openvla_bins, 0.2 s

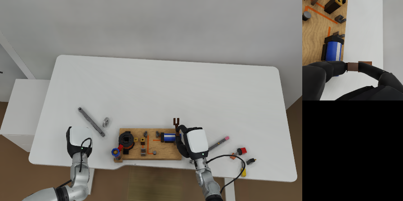R 115 140 1134, -51 -29 81, -5 -93 -37, 17, tips -11 95 189, -10 128 191, -17 98 120, -37 101 116, -58 103 121. L -280 166 1066, -36 10 93, 17 -97 17, 49, tips -6 72 201, -4 135 206, 5 92 124, 26 97 121, 46 101 126. Camera 1193, 0 -45 -89

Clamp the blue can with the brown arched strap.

128 130 133 128 129 127 0 128 128 128 128 128 128 128 128 128 128 128 128 128 128 128 128 128 128 128 128 128 133 128 128 128 128 128 128 128 128 128 128 128 128 128 128 128
